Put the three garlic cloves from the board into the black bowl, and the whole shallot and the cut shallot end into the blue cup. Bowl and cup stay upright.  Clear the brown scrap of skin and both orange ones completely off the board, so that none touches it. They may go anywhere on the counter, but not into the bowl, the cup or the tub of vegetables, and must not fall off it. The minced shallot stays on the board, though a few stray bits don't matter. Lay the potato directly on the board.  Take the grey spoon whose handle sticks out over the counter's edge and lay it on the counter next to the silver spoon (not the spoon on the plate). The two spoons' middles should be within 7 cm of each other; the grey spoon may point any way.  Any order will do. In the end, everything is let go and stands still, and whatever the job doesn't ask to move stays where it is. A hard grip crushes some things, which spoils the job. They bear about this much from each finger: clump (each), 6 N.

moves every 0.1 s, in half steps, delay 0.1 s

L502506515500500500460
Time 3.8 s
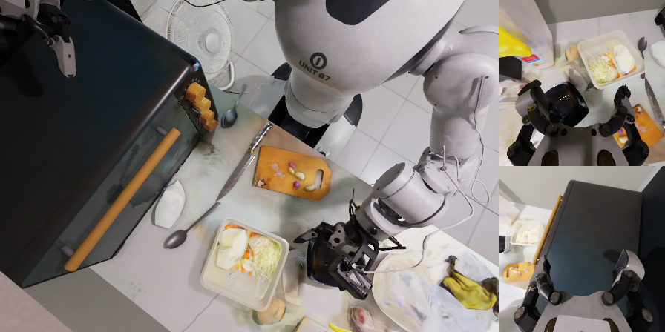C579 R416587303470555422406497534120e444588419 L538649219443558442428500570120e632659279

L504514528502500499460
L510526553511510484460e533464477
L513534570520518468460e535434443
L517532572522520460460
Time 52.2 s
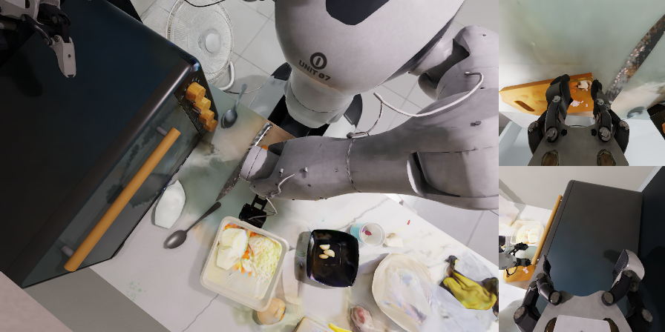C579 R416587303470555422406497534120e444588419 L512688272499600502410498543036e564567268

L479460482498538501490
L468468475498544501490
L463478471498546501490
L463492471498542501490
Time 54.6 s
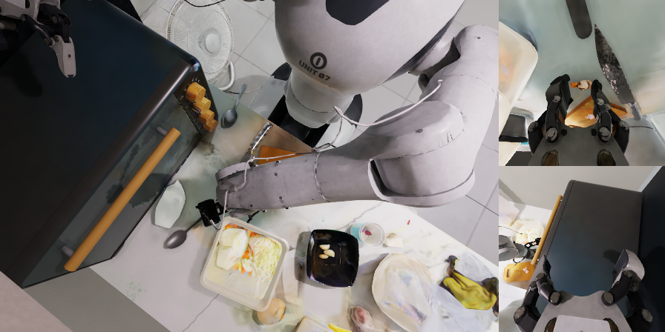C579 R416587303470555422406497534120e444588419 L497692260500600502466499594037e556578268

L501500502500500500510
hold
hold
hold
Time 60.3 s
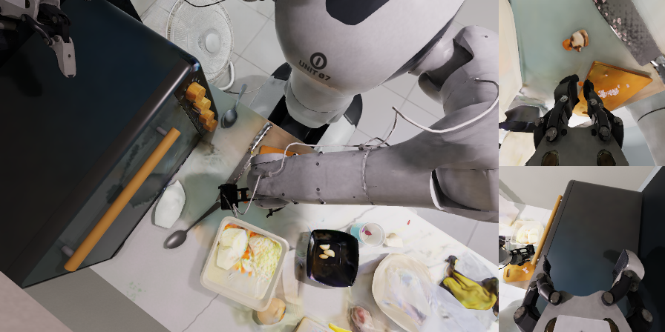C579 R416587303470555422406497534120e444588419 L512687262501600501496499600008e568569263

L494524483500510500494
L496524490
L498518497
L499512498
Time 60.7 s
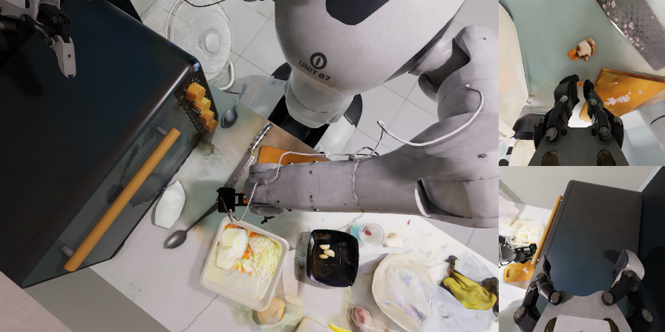C579 R416587303470555422406497534120e444588419 L511691260501600501501499600008e567572262

L499506498
hold
hold
hold
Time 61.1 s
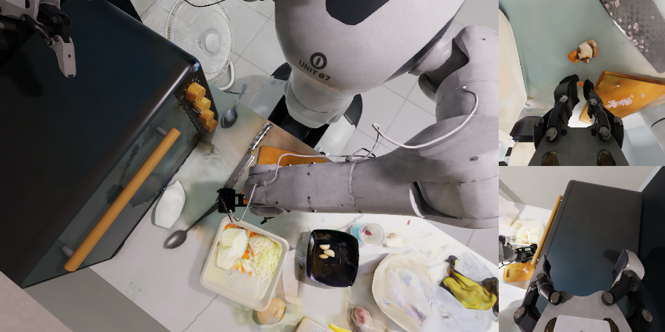C579 R416587303470555422406497534120e444588419 L511692259501600501501499600008e566573262

hold
L500498500500500500521
L500498500500500500521
L500498500500500500517
hold
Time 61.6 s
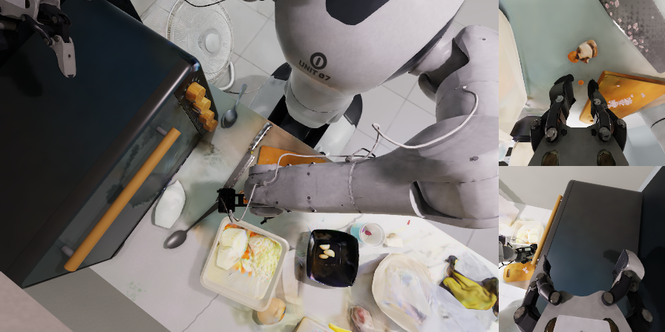C579 R416587303470555422406497534120e444588419 L511692259501600501501499600027e566573262

hold
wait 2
L502478499
L505458497
L507422474497506502500
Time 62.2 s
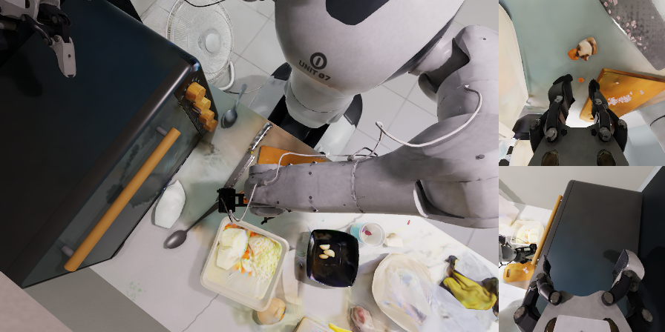C579 R416587303470555422406497534120e444588419 L512688259501600501501499600028e569570262

L512400455493514504500
L511398420488516507500e570460492
L511410401490518506500e569478483
L511432385493516507500
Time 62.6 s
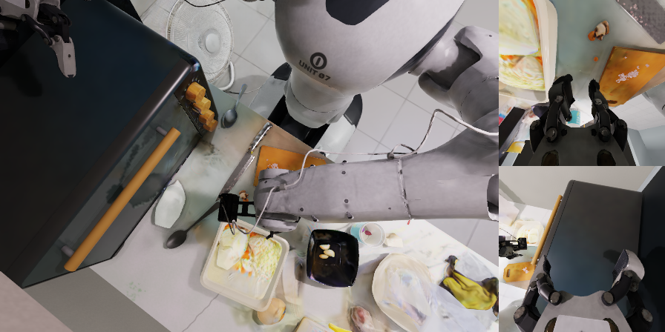C579 R416587303470555422406497534120e444588419 L515670246499600496514504599028e579563261

L508444373490516506500
L514466364489514505500
L513478362490514506500e525536468
L516498363490514506500e519552462
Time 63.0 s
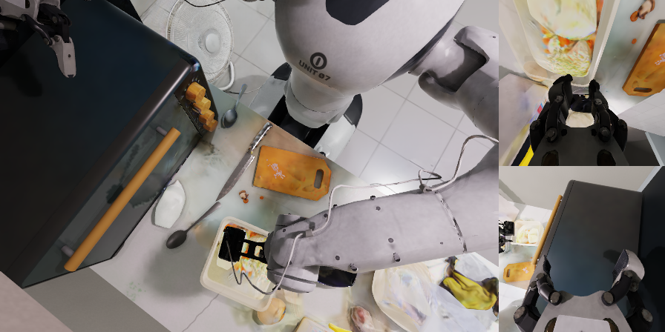C579 R416587303470555422406497534120e444588419 L516661219494599489527513596028e585566257

L512510365493514507500
L510528376494514506500
L512538379492512505500
L513550407492510503500
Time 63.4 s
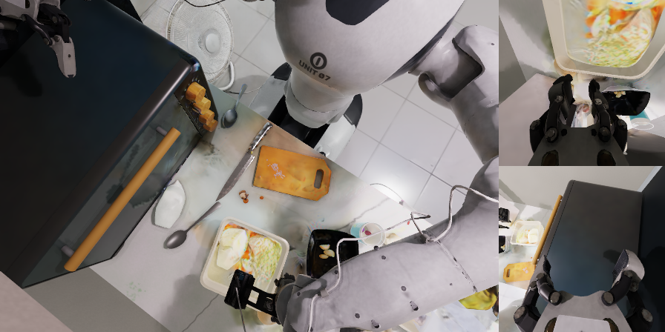C579 R416587303470555422406497534120e444588419 L518664193487598484537520591028e585576251

L510552433495508503500
L504546462498506501500e493550485
L504536476498504501500e496538490
L500520493
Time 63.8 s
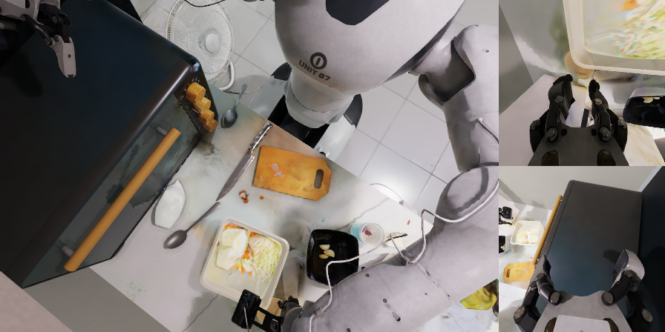C579 R416587303470555422406497534120e444588419 L519672184485597481542523588028e584585249

L503508498
hold
hold
hold
L499508498502500499540
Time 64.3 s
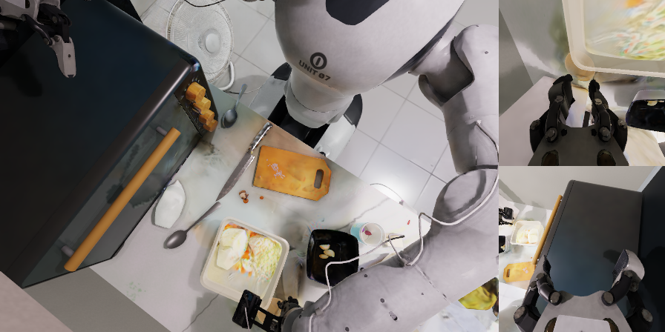C579 R416587303470555422406497534120e444588419 L519673183485597481542523588028e584587248

L499512498502500499540
L496514498500500500540
L497510499500500500521
L497508499500500500509
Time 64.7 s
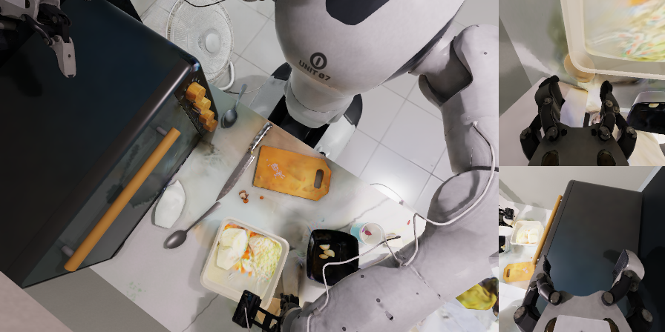C579 R416587303470555422406497534120e444588419 L519675183485597482542523588078e583588248

L496510498
L496514498
L496514498
L496514498
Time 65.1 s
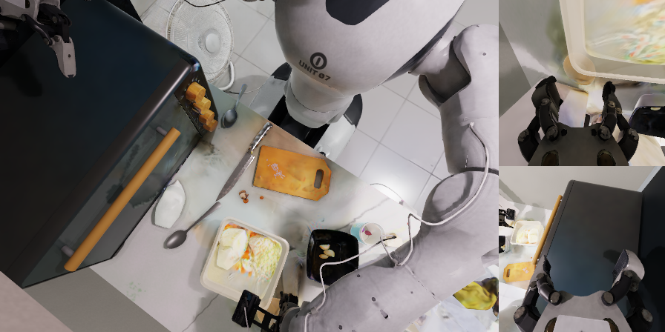C579 R416587303470555422406497534120e444588419 L519677182485597482542523588079e582590248

L496514498
L497514499
L497512499
L496512498
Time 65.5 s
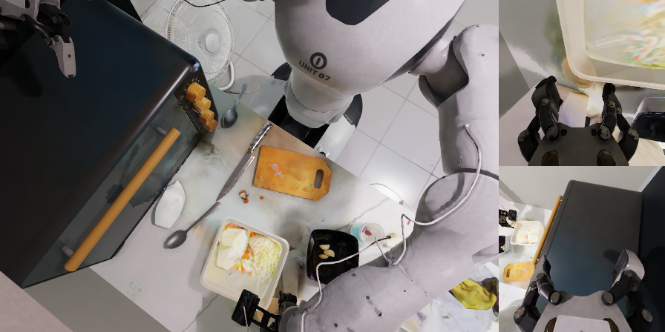C579 R416587303470555422406497534120e444588419 L519679182485597482542523588079e581592248

L496514498
L497510499
L497510499
L496510498
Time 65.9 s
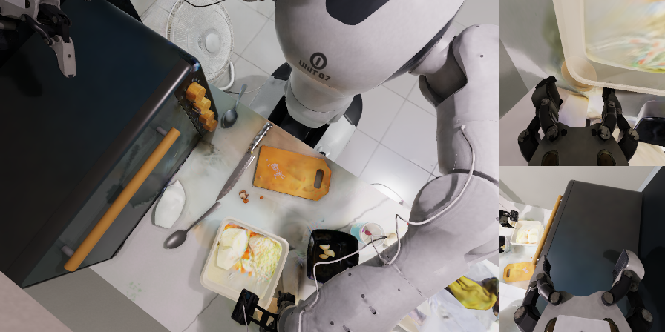C579 R416587303470555422406497534120e444588419 L518681181485597482542523588079e580594248

L497514499
L497514499
L497514499
L496514498
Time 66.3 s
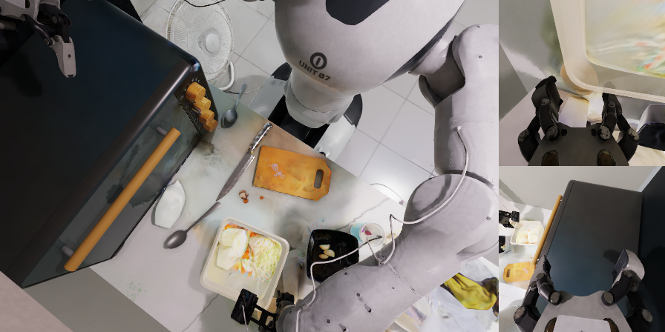C579 R416587303470555422406497534120e444588419 L518684181485597482542523588079e579595248

L496514498
L497514499e486506504
L497514499e486504504
L500512496
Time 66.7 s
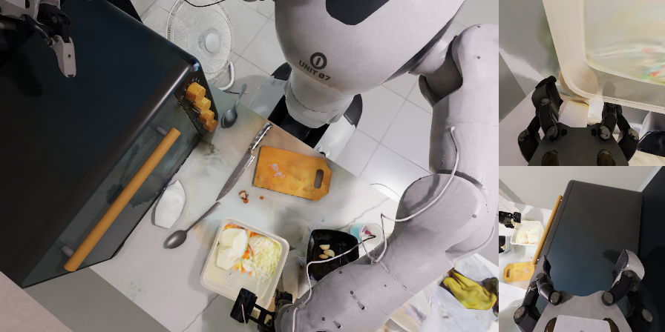C579 R416587303470555422406497534120e444588419 L517687181485597482542523588079e577597249

L498512497
L497514499
L497514499
L496514498
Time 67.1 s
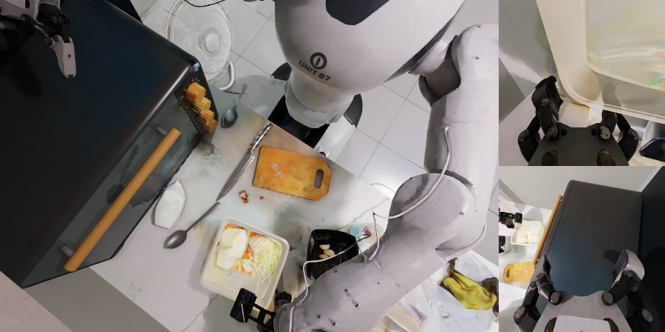C579 R416587303470555422406497534120e444588419 L517689180485597482541523588079e575599249

L497508499
hold
hold
hold
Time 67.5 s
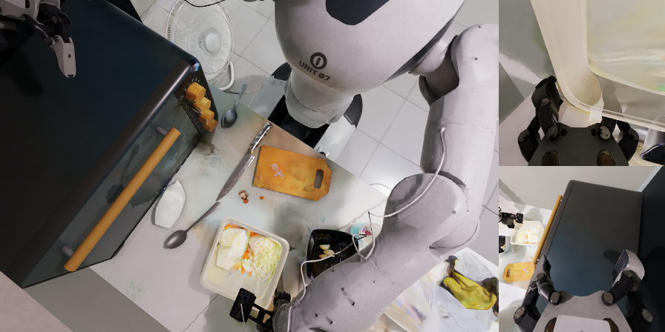C579 R416587303470555422406497534120e444588419 L517690180485597482541523588079e575601249

hold
L501502502500500500460
L501502502500500500460
L501500502500500500460
L501500502500500500460
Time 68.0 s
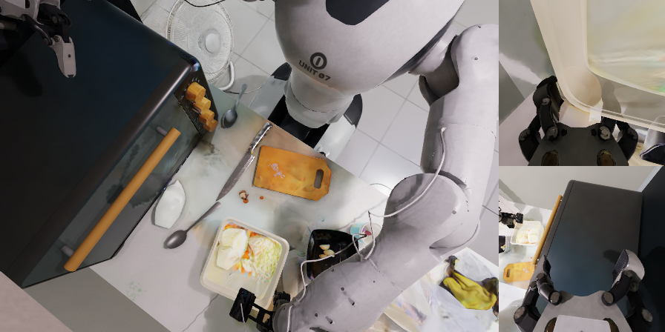C579 R416587303470555422406497534120e444588419 L517690180485597481542523588076e575601249

L500502500500500500460
hold
hold
hold
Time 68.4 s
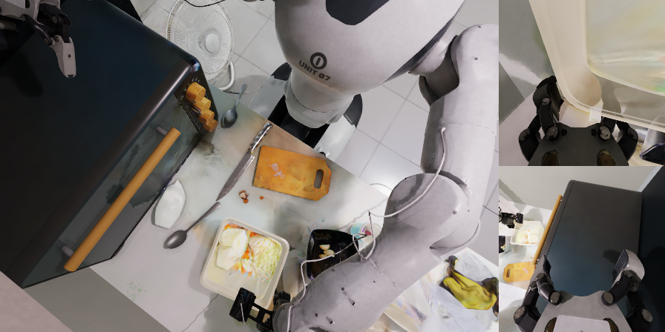C579 R416587303470555422406497534120e444588419 L517690180485597482542523588076e575600249

hold
L507494496498500497490
L514486492496500493490
L524466485494500490490
L526446481491500489490
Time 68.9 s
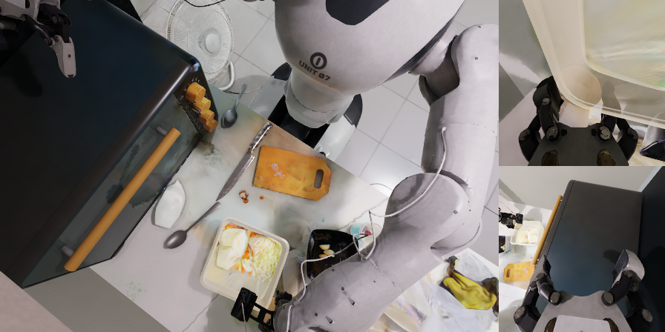C579 R416587303470555422406497534120e444588419 L519688179490597480543522587076e576597249

L521414492491500494490
L515394509
L508398547
L508416580
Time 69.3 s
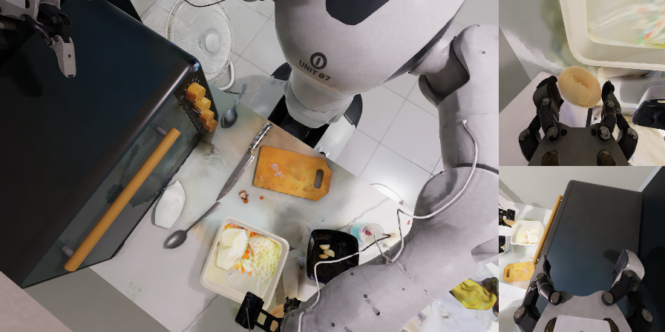C579 R416587303470555422406497534120e444588419 L524671182493597476543524587076e582584250

L504440613502502503490
L505452622e575436514
L509464627502502503490e574454513
L504468632503502505490
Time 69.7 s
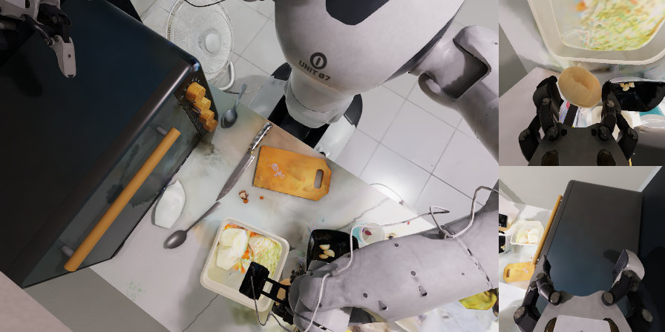C579 R416587303470555422406497534120e444588419 L526663205492597478543524587076e595570253

L510476628503502505490
L516482627
L522490625500502504490
L524494624e548496505
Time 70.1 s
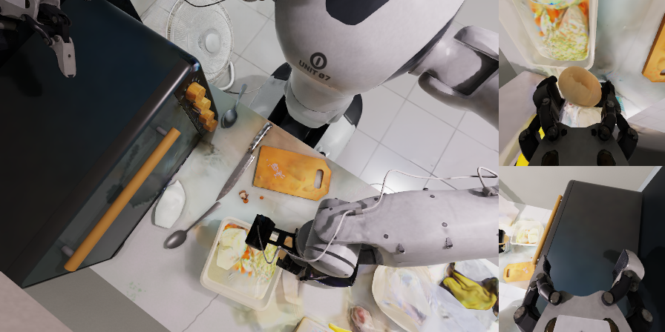C579 R416587303470555422406497534120e444588419 L529660231489597479542523588076e605564256

L527500618502502503490e541508498
L523506616
L525510605
L525508597499502503490
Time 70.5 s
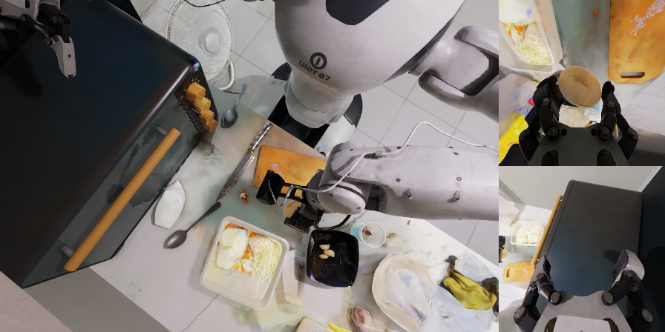C579 R416587303470555422406497534120e444588419 L534662253488597481542523588075e610563256

L523512589e507508496
L521514586502502503490e499514491
L518528574
L516540563
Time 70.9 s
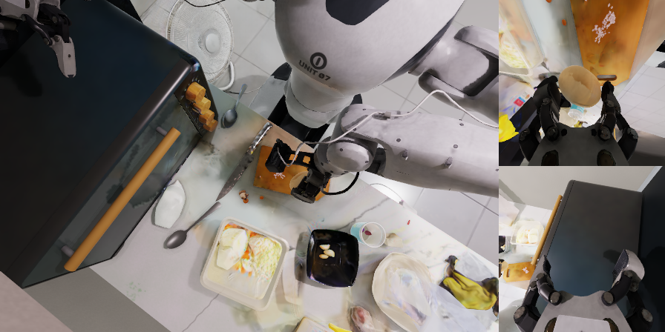C579 R416587303470555422406497534120e444588419 L539666270486597481541523588075e608564256

L511550545
L508554532
L506552517e468532480
L506550510e473536479
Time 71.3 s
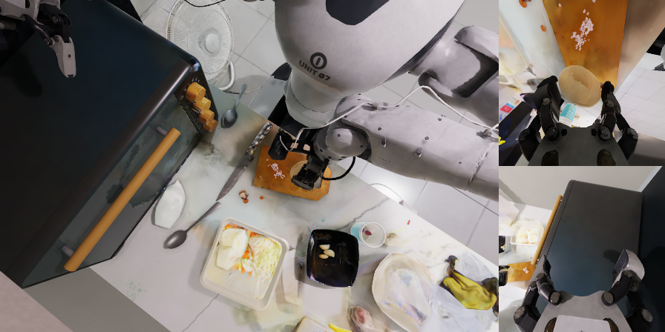C579 R416587303470555422406497534120e444588419 L540676276486597481542523588075e602568253

L504544507
L501538502
L499530498
L499526498
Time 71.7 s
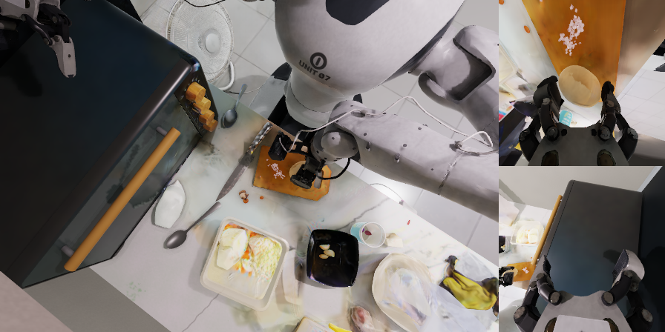C579 R416587303470555422406497534120e444588419 L541683277486597482542522588075e597573251

L497518499
L499512498
L498504497
L498502497
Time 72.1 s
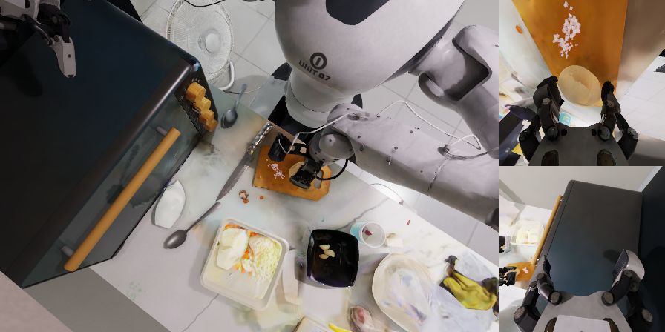C579 R416587303470555422406497534120e444588419 L541686277486597482542522588075e595574250

L498502497
L498502497
L498502497
L498502497
L498502497
L498502497
L498502497499498503516
L498502497499498503516
L499502498500500500514
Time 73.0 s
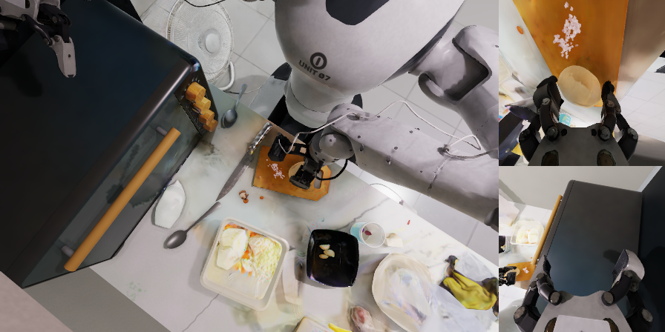C579 R416587303470555422406497534120e444588419 L541686277486597482542523588087e595574250

hold
hold
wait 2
L500484500
L503468501
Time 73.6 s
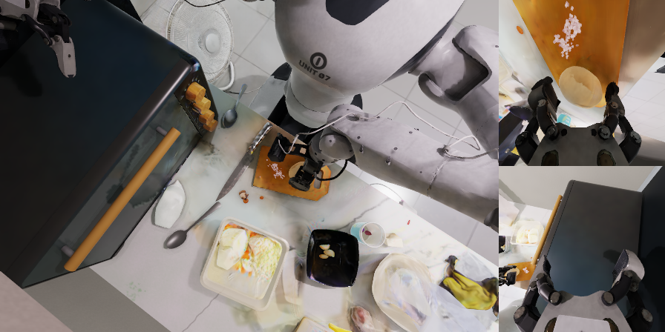C579 R416587303470555422406497534120e444588419 L541685277486597482542522588090e597573251

L503432489
L505408478
L500400462
L500406455e595492516
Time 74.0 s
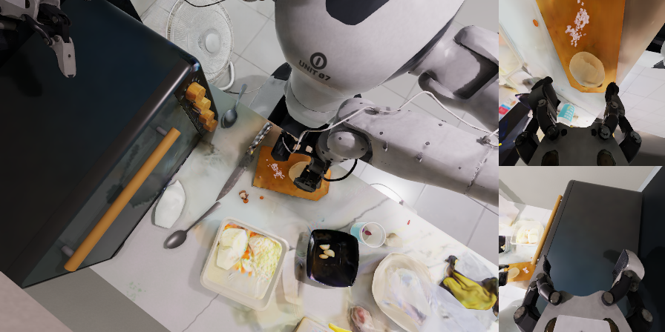C579 R416587303470555422406497534120e444588419 L543671274487598483543521588090e608568253

L497422457e576504512
L494438464
L498458478
L499468487
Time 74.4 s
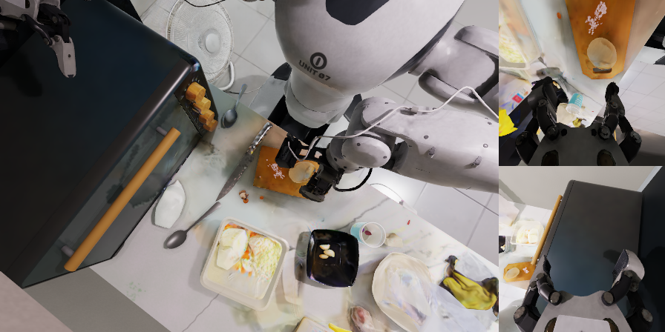C579 R416587303470555422406497534120e444588419 L543658267486597482542522588090e620567256

L499484494
L497492495
hold
hold
